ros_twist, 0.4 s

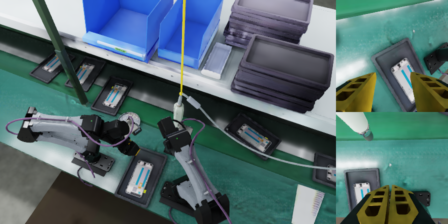R 126 -153 173, 36 1 -93, 1 -100 0, 0. L 90 50 107, 30 -49 -82, -43 -83 35, 56. Camera -320 -292 1152, 51 22 -83, 40 -92 0

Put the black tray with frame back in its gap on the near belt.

right_twist: {linear: {x: -0.001, y: 0.001, z: 0.000}, angular: {x: 0.00, y: 0.00, z: 0.00}}
right_gripper: {position: 0.001}
left_twist: {linear: {x: -0.093, y: -0.002, z: -0.040}, angular: {x: 0.37, y: 0.10, z: 0.38}}
left_gripper: {position: 0.050}
